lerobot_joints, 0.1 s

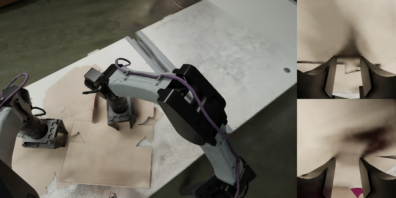R joints 23 127 94 -59 0 48, 346 -53 19, -2 -1 -100, -42 -91 1, 43. L joints -5 133 105 -62 0 -60, 421 159 17, 0 0 -100, 81 -58 0, 43. Camera 99 -1 685, 39 -25 -89, -54 -84 0
{"right_j1.pos": 23.2, "right_j2.pos": 126.7, "right_j3.pos": 94.1, "right_j4.pos": -58.7, "right_j5.pos": -0.1, "right_j6.pos": 48.1, "right_grip.pos": 50, "left_j1.pos": -5.3, "left_j2.pos": 133.5, "left_j3.pos": 105.3, "left_j4.pos": -62.2, "left_j5.pos": 0.0, "left_j6.pos": -59.8, "left_grip.pos": 50}

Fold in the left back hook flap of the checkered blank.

{"right_j1.pos": 23.3, "right_j2.pos": 126.5, "right_j3.pos": 92.8, "right_j4.pos": -57.1, "right_j5.pos": 0.4, "right_j6.pos": 47.7, "right_grip.pos": 50, "left_j1.pos": -6.3, "left_j2.pos": 132.4, "left_j3.pos": 103.8, "left_j4.pos": -61.8, "left_j5.pos": -0.1, "left_j6.pos": -60.7, "left_grip.pos": 50}
